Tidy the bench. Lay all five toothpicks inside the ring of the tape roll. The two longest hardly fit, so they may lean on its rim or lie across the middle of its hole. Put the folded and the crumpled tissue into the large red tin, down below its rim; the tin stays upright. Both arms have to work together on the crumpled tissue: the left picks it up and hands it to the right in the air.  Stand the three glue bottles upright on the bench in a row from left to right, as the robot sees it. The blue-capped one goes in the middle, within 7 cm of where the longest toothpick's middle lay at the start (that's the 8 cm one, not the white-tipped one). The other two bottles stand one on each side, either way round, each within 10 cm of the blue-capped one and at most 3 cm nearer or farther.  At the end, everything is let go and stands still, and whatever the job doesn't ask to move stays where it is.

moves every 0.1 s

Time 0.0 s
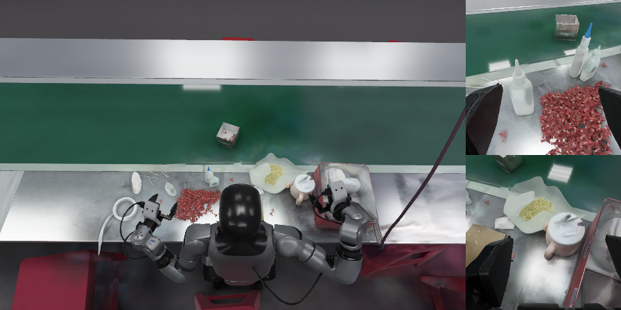C561 R576730341469559575594504535080e583724274 L437753342536527589593498463080e452761278

R491509506501493500493 L488503506496497501488
R482517512502486501493 L476506513493494502488
R467531521502474501495 L457514523486488504492
R457541526502466501500 L445521528481483505500e461481518
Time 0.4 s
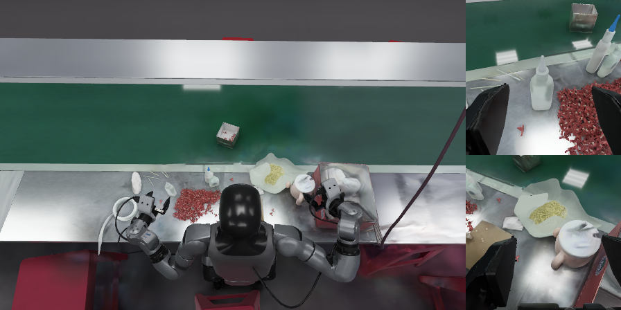C561 R569736346454556569585505552073e584727277 L428756348527537589596499471068e445758282

R449546525500459498500 L437531530475478504500e459477525
R447547522498457496500 L436539530472476503500
R449543513496457491500 L440547527470475501500
R452539506494459488500 L444551523469475500500
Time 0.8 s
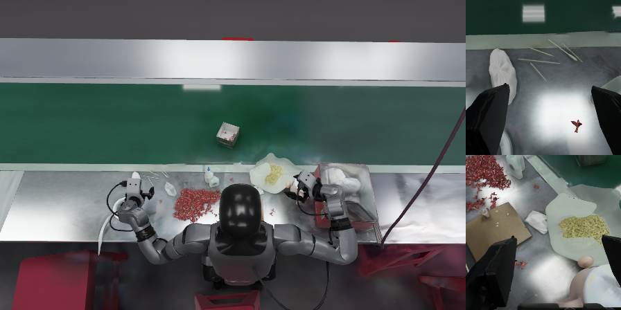C561 R551749355430560539549501587073e587726291 L408767360504564577600498497068e433750294

R456533497495461482500 L454549515472477498500
R460529492495463479500 L462544509475480498500
R465530488497465477500 L473533503481486498500
R468532488497465476500 L480523501486490499500
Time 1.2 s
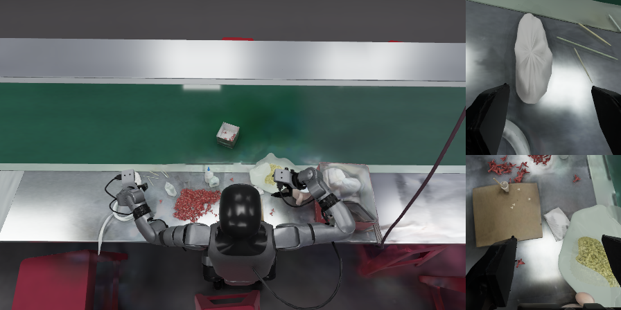C561 R536757355436577508505494600073e587722310 L397781366493582557598497518068e430745309

R475536491499466475500 L487511498492495501500
R480536497502465475500 L492502499497498502500
R488537505505465476500 L494496500
R491537512507463478500 L495493502
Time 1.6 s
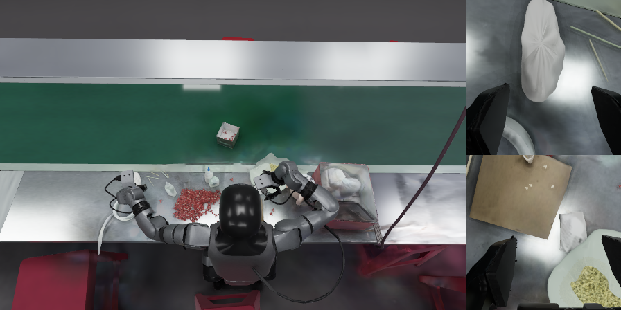C561 R528768354460591487461497592073e579727327 L396784365492585552598497521068e430744312

R494536516509464480500e471501533 L495494502
R496535519510464482500e470498529 L495493502
R498530517509469486500 L497494502
R497526514508473489500 L498496502
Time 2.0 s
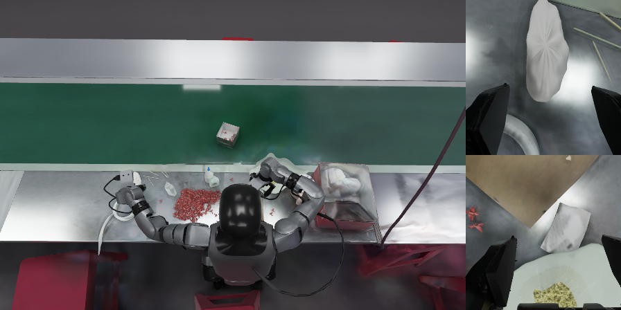C561 R526781359485597483428501570073e569729337 L395783365490585552598499521068e430743312

R498515513507480493500 L499497502
R497508511506485496500 L500498501
R497501508505492498500e494491507
R496497506504496500500e497490505
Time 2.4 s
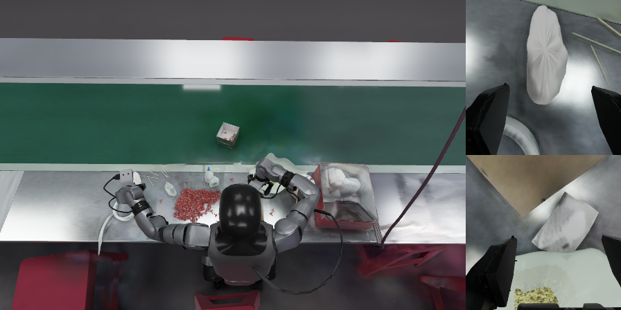C561 R527786362494599487419503558073e565730339 L395783366490584553598499520068e430743312

R497495504502498501500
R496495501
R496494503
R495493503
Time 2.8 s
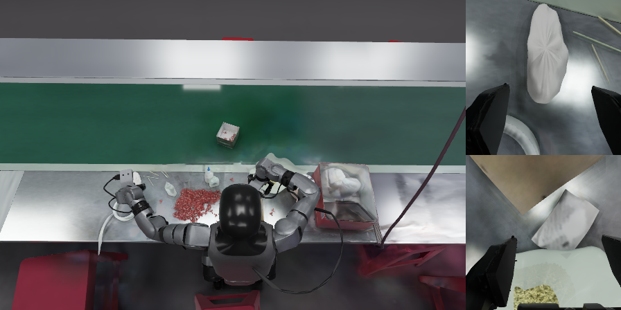C561 R527786362494599487418503558073e565728340 L395783366490584553598499521068e430743312

R496495503
R497496502
R498498501
R499498501
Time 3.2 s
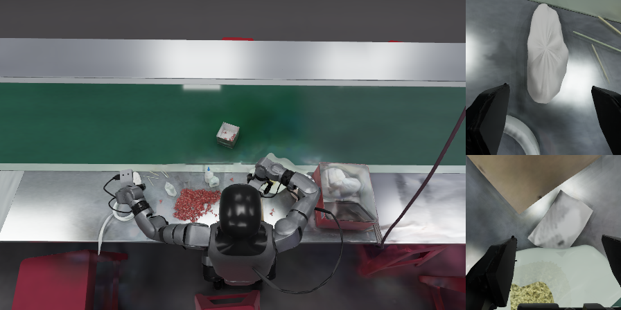C561 R526785362493599487418502557073e565728340 L395783365490584553598499521068e430743312

hold
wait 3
R496504500500505500490 L496509508
R493508500500510500490 L493518515
R493515499500510500494 L493524512
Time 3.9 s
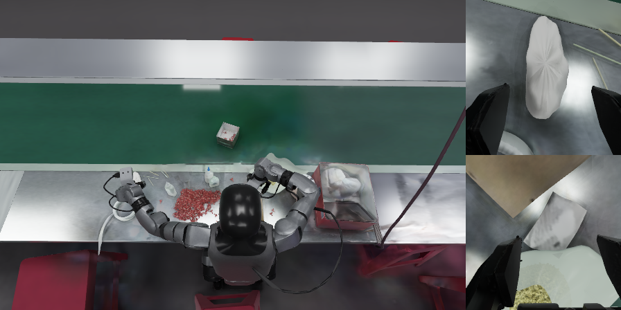C561 R525786363492599488422501562064e564729340 L394785370490583555598498521068e431742316

R496521498500506499500 L495526503497500501500
R499521498 L498517499497501501500
R501518499 L499508500
R502511499 L500502500
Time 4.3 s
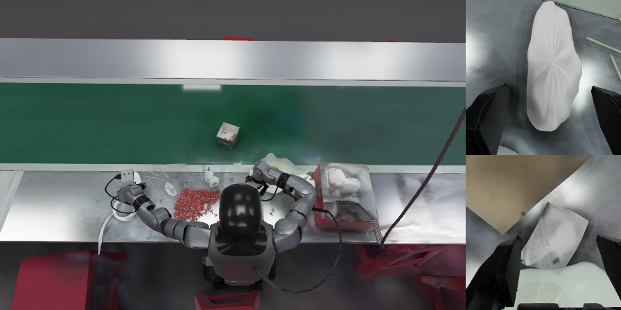C561 R523791362491599489424501566064e563732340 L393790370490584553598498522068e432742319

R501507499
R501504498
R501504498
R501503498
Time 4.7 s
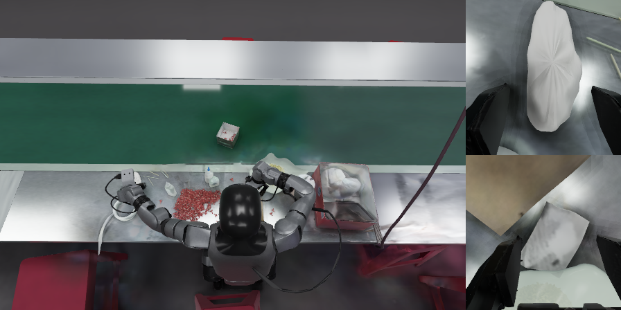C561 R523792363491599489425501566064e563732340 L393790370490585552598499521068e432742319

R501503498
R501503498
R501502499
hold
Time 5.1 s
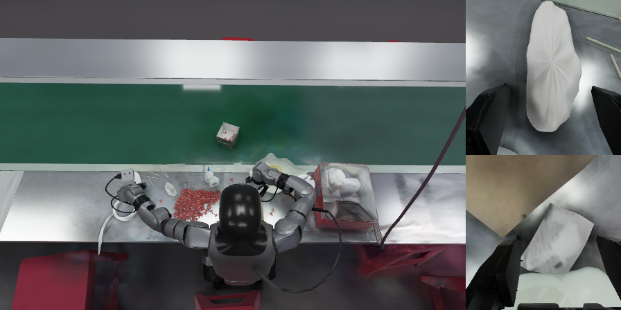C561 R524792362492599488424502565064e563732340 L393790370490585552598499521068e432742319

hold
hold
R500500500500500500460 L499500500500500500460
R500500500500500500460 L499500500500500500460
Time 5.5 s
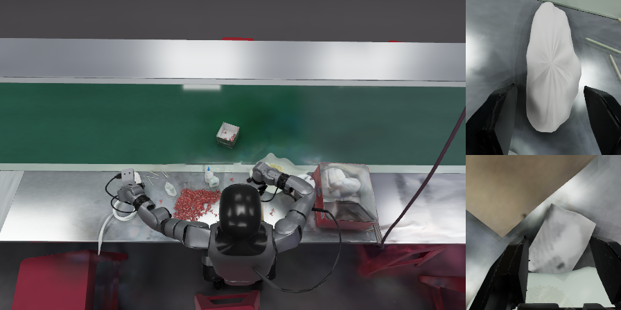C561 R524792362492599488424502565050e563732340 L393790370490585552598499521047e432742319

R500500500500500500471 L499500500500500500460
R500500500500500500474 L500500500500500501475
R500500500500501500474 L500500500500500500475
R500500500500500500474 L500500500500500500475
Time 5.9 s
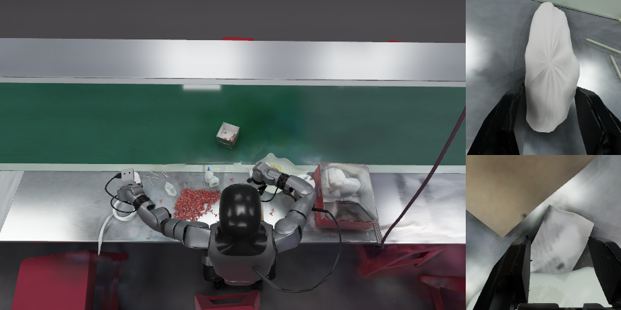C561 R524792362492599488424502565048e562732340 L393790370489585552598500521038e432742319

R491498500 L504489499501501499490
R482497501 L507475499501503500490
R476495501 L521459506503510500490
R476493502 L535450514505517499490
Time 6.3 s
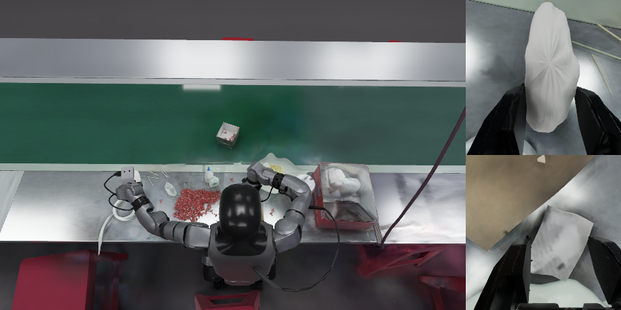C561 R517792362491599488424501564047e559732342 L396782370492584553599501514038e430741316

R480484498e487489509 L549448520505525498490
R482476495e490483508 L557449522505529498490
R496468491498505501490 L565456519505532497490
R507465489497509502490 L570459516506534497490
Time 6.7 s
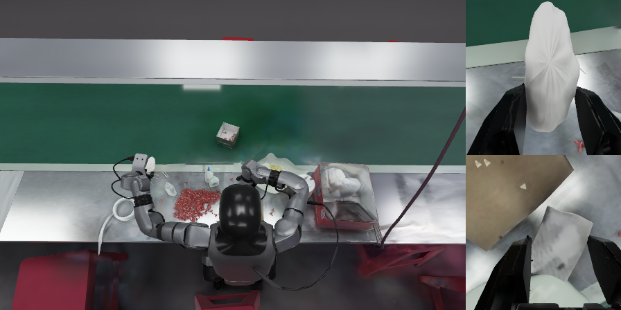C561 R513784361492599489426501567047e558728343 L415765376513581557598500479038e428737314

R530462495496520506490 L574463511507535496490
R544461500495528509490 L577466506507536496490
R556462502495535510490 L580473498507536495490
R556462500496535511490e547473459 L580477493507536494490
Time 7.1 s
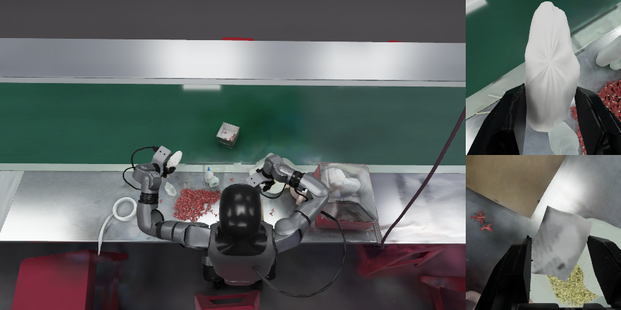C561 R531771361480598490455500589047e573721334 L441754377540576552580499440038e428735315

R558462499499536509490e540471454 L581482488506536493490
R558463498500537508490 L582485486506536492490
R558465496500537506490 L581489483505535492490
R560464496501538503490 L581492481505535491490e511506519
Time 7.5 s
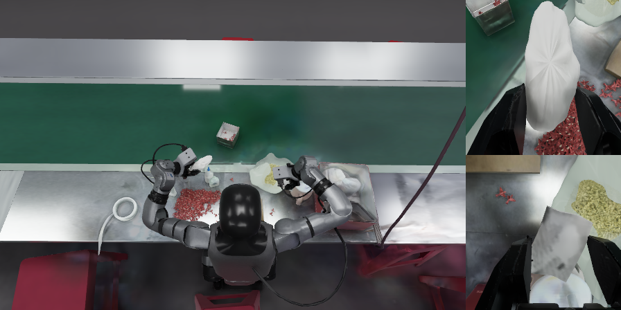C561 R551761360473596499493499600047e584712319 L465749373562569537552499414038e430737320

R562466493501538500490 L577496479504533491490e513507521
R563468490500539498490 L574498478502532491490
R563475487498540498490 L563499481501526492490
R563482485497541499490 L552499484501522493490
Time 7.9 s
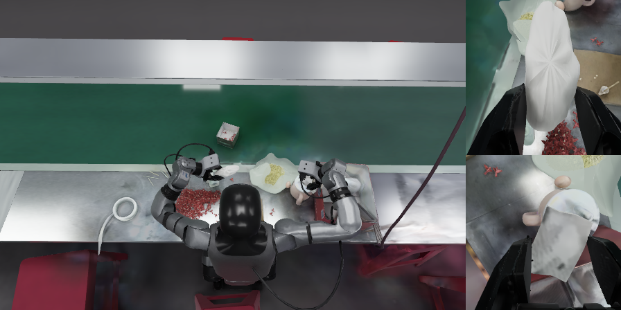C561 R576749356479597513544497590047e585702304 L492748365579561510513499401038e436740328

R562494482498542501490 L536500489500515495490
R561502480499543502490 L526498492500511496490
R556515479501543503490 L513498497500505497490
R551525478502542504490 L507497499500502497490
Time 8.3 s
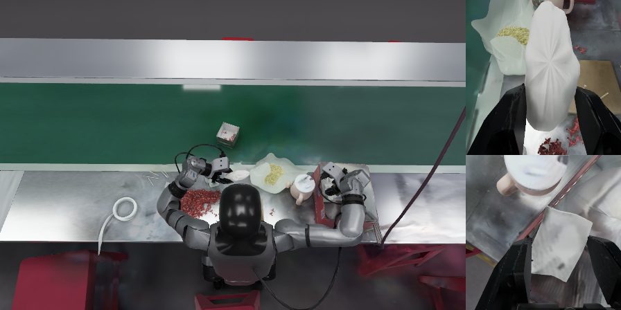C561 R595751349486597521581499559046e584699299 L500749362581559500500499400038e440741331

R544534478501537503490 L503496501
R538538480500532501490 L502496501
R528539485497523499490 L502497501
R519538489495516499490 L502496501
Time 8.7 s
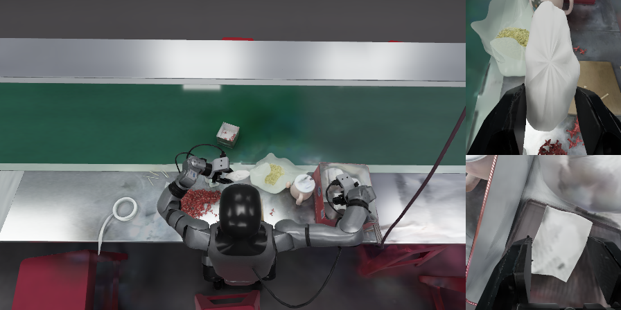C561 R605764344491597524595501530046e584700299 L500749362581559500500499400038e440741331

R512529492495509498490 L502497501
R510521493495505497490 L501497501
R508510495497503498490 L500498501e497496500
R507504495498502498490 Le497496500
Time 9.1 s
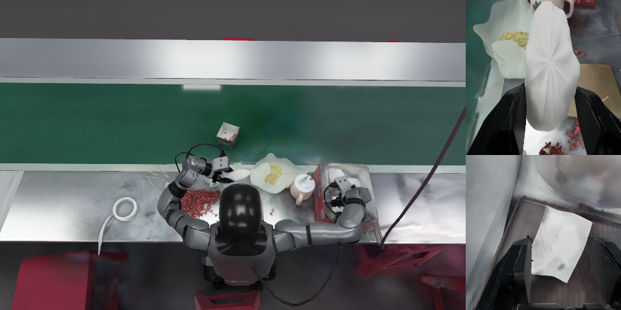C561 R606771344493598520596502527046e585703302 L500748362582557500501499400038e440741331

R507500494499503498490
R507500494499503499490
R507500494499503499490
R507500494499503499490
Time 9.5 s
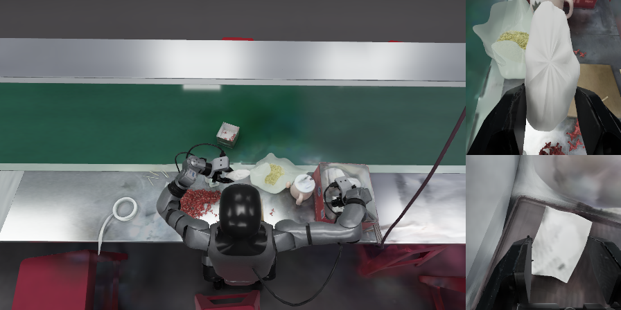C561 R607771344493598521596501526046e585703302 L500748362582557500500499400038e440741331

R506500494498502498490
R505500495
R504500495
R503500496
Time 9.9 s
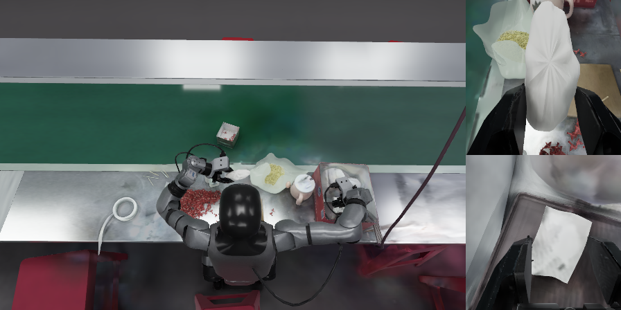C561 R607771343494598520597501525046e585703302 L500748362582557500500499400038e440741331

R502500498
hold
hold
R501500499500500500517
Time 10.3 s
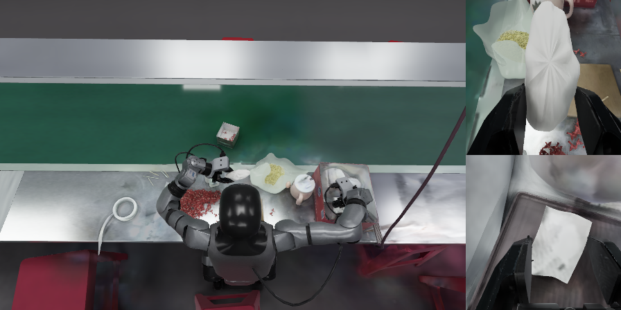C561 R608771342494598520597501525047e585703302 L500748362582557500500499400038e440741331

R500500499500500500517
R499487502506500502514
R494472509513498504500
R483455520519491507500
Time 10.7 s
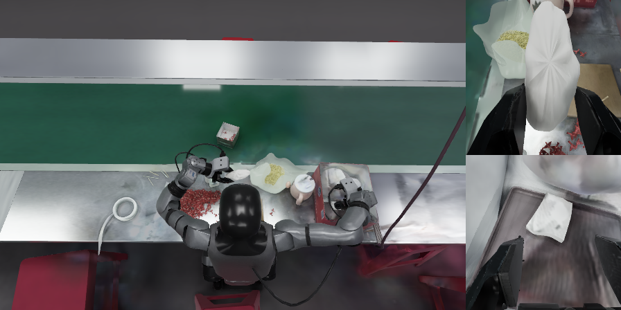C561 R610765341496597525597498524061e584700299 L500748362582557500500499400038e440741331

R471447530521483509500
R458446542521474510500
R451449547519469510500
R439460544516466509500
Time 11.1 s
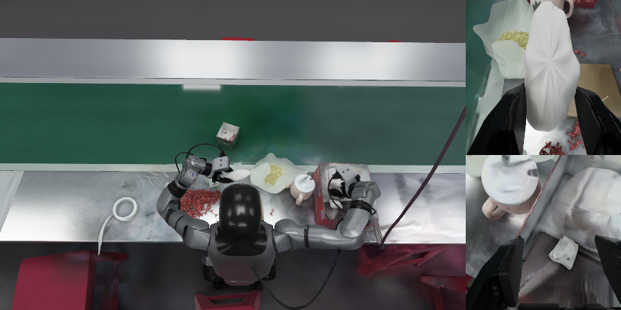C561 R597748354476588542587501549061e583698296 L500748362582557500500499400038e440741331

R431468539515464509500
R421480527513464509500
R415489520511464509500
R413496511509466509500
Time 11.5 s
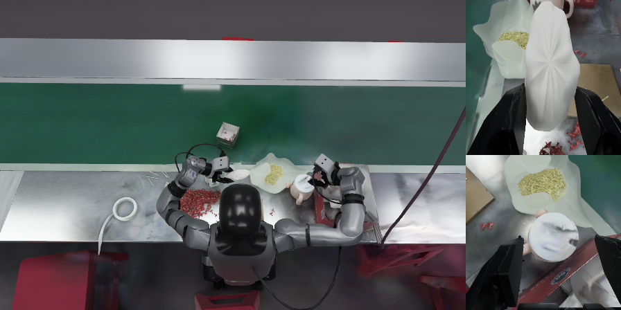C561 R573744362453580537562500578061e584700301 L500748362582557500500499400038e440741331

R411498507509467510500
R411497502508468512500
R411494499507468514500
R414491496505471516500
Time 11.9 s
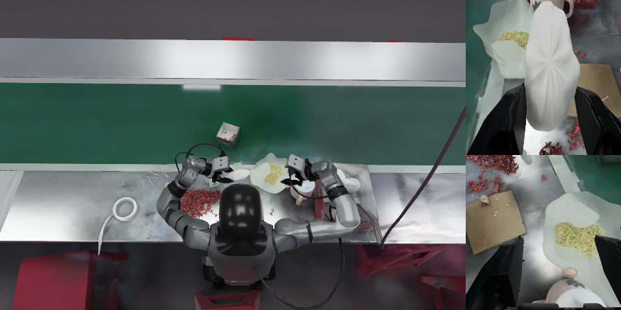C561 R545746364433571521531501595061e585705309 L500748362582557500500499400038e440741331

R418489494504473516500e497532538
R428490493503479514500e493532537
R437489496504484511500
R450488500505491506500
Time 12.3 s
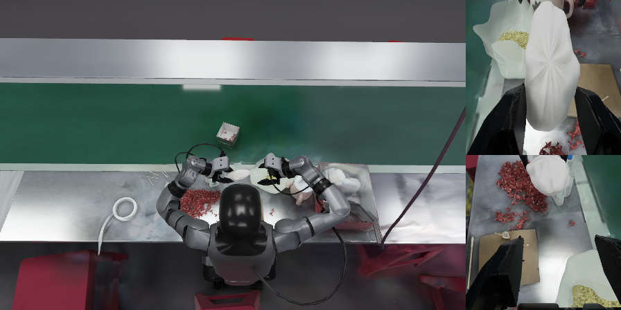C561 R524746363421561506510504599061e584715320 L500748362582557500500499400038e440741331

R455494498503493504500
R467497497502496503500
R473497496501497502500
R482494497502497502500
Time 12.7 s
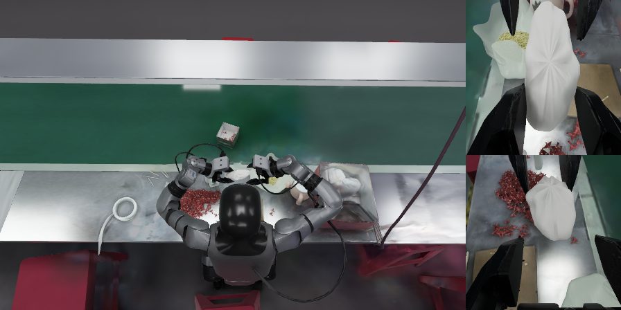C561 R512747364420560504507502600061e580718327 L500748362582557500500499400038e440741331

R487492496502496503500
R492492496502497503500
R492491496502497503500
R492491496502497503500
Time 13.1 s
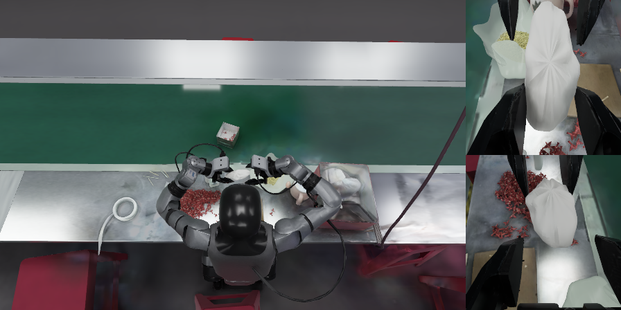C561 R511747363420560504507502600061e579718328 L500748362582557500500499400038e440741331

R492491496502496503500
R493491497502497503500
R495493498502498502500
R497496499
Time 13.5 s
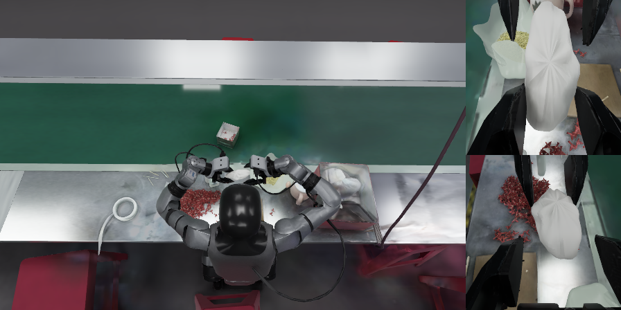C561 R510745363419558503505501600061e579718328 L500748362582557500500499400038e440741331

R499499500
hold
hold
hold
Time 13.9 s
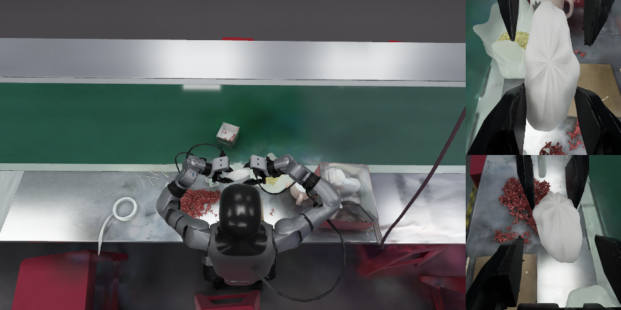C561 R509745363418558503504500600061e579718328 L500748362582557500500499400038e440741331

hold
R501501500500500500460
R500500500499500500460
R500500500499500500461
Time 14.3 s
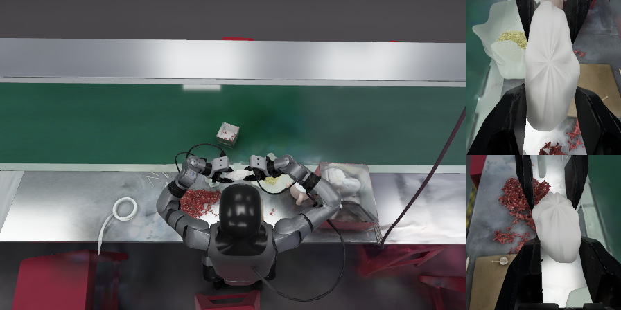C561 R509745363418557503504500600030e579718328 L500748362582557499500499400038e440741331

R500500500499500499480
R501500500500500499481
R501500499500500500481
R501500500
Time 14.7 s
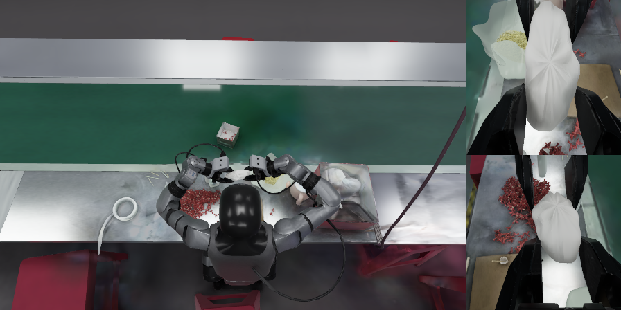C561 R509745363418558503504500600030e579718328 L500748362582557500500499400038e440741331

R500500500
R501501500
hold
L489495500500499500514
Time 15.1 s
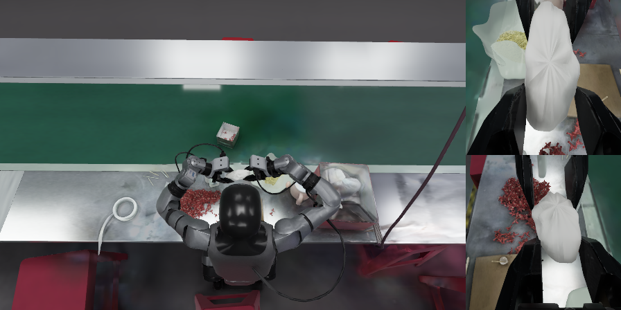C561 R509745363418557503504500600030e579718328 L500748362582557500500499400039e439741330

R500500500 L478490500500499500509
R514499501499501499490 L459494501500489497507
R526497501500502499490 L450500501501481493500
R546492505500506497490 L447509501503471490500
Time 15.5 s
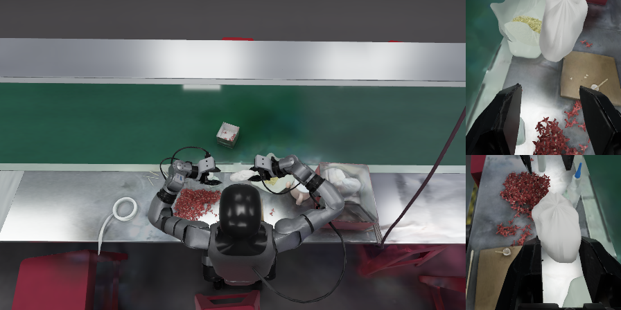C561 R516745362419559504507503600030e581716324 L486750362582555512518495402048e433742320

R557488508501509495490 L450509504508466489500
R568485512500515493490 L449508499509462491500
R571484513499518491490 L444505494509461494500
R573485507497521490490 L437501484507460498500
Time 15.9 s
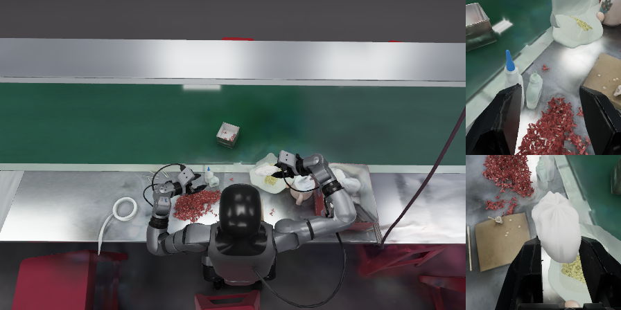C561 R540740365428567517526503597030e585708312 L468756360574544551559495419048e434752298

R574487500495522488490 L433499476505460500500
R575490489493523488490 L433500473502460502500
R575492482491524488490 L435502474500460503500
R574496474489524488490 L445509483498463504500e521504472
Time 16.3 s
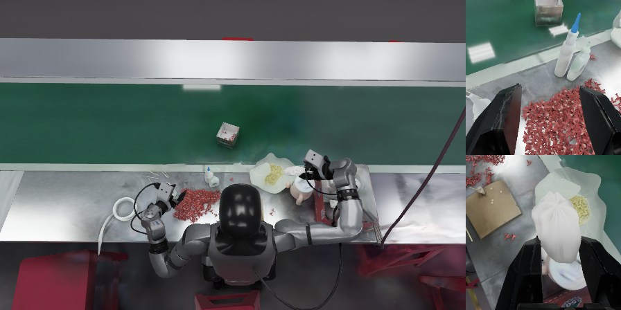C561 R566736360446579528552505585030e584700302 L446757353541542581590496456048e441756281

R572496470489523488490 L454515490497465504500e519506483
R572500465488525489490e487478484 L469519499496471503500
R573503463488527490490e488482490 L479520503496475502500
R568509465491532492490 L488518505496483502500
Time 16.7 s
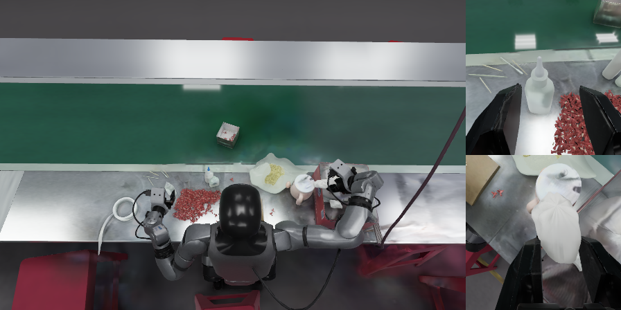C561 R589737348465590527574509567030e580693296 L435760354511544589599498488048e447759280

R564513468496535494490 L494517503496489501500
R556530468497540495490 L498511500496495501500
R547541471501542496490 L501507498497498501500
R534549475501538496490 L503505497
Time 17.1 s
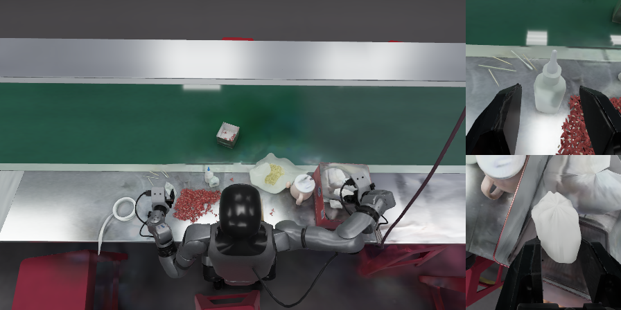C561 R608745340486591540596503527030e579693293 L433764355501546589600499499048e448761281

R527556475498535497490 L503504498e497494492
R519555477493525497490 L504504498e496494492
R512547485493516498490 L506503498498503499500
R508536490493508499490 L504502499
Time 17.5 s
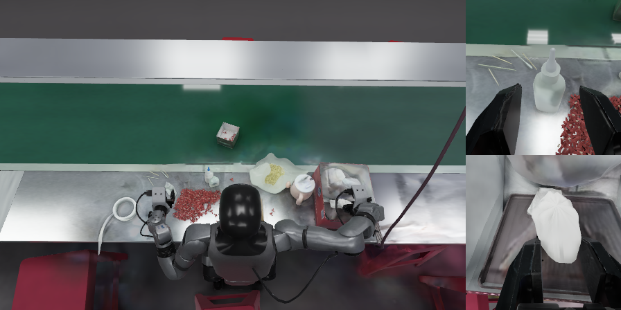C561 R612762335498593538600502502030e581696293 L433764355501546589600500499048e448760280

R507526492494505499490 L502502499
R507514492496503498490 L500502498
R507506493497503498490
R506503491497503498490
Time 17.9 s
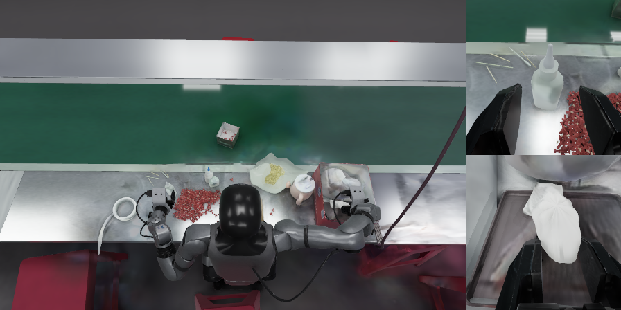C561 R612767335498593536600501501030e583698295 L434765355502547588600499498048e448760280

R506503491497503499490
R506503492497502499490
R506503492498502499490
R505503492498502499490
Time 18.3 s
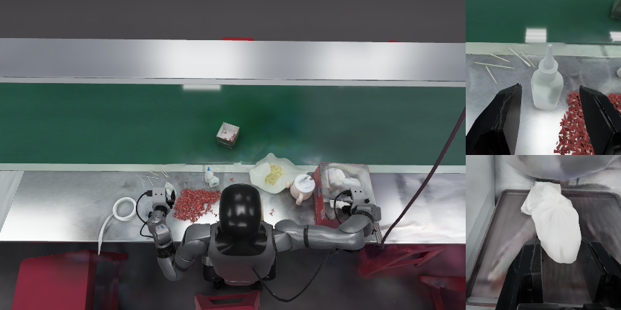C561 R613767335499593536600501501030e583698295 L434765355502547588600499498048e447760280

R503503493498502499490
R503502495
R502501496
R501500497
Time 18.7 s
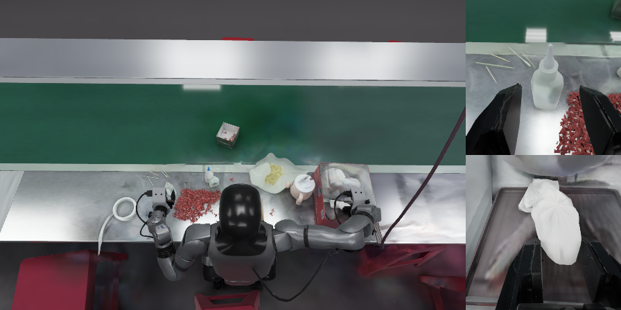C561 R614767334500594535600501499030e583698295 L434765355502547588600499498048e447759279

hold
hold
hold
hold
R500500500500500500516 L499503512
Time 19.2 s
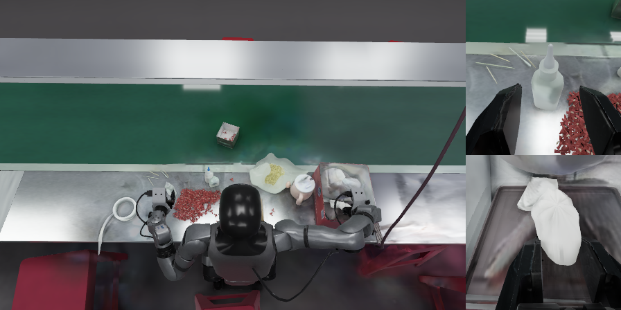C561 R614767333500594534600501498031e583698295 L433765355502547588600500498048e447760280

R500500500500500500516 L498506523
R499499502501499500513 L500509525
R498498506 L499511520
R498498506 L500507511
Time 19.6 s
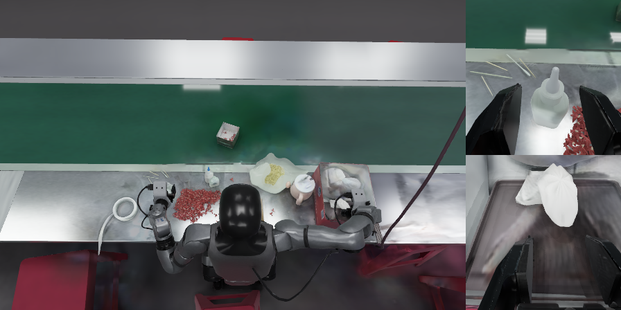C561 R614768332500594533600500498044e583697295 L433767362502548588600499498048e445761285

R499499505 L500503506
R500499503 L501501502
R500499502 L501500502
L501499502
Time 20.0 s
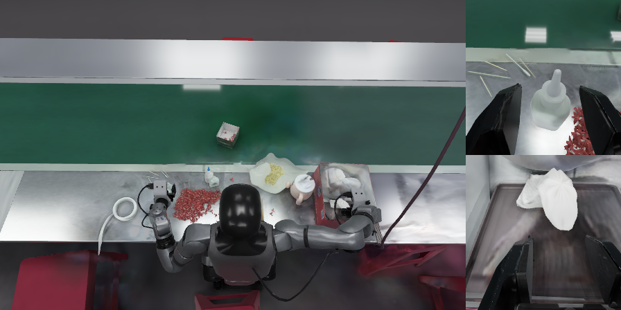C561 R614767333500594534600500499044e583697295 L433768363502548588600499498048e445761286

L501499502
hold
hold
hold
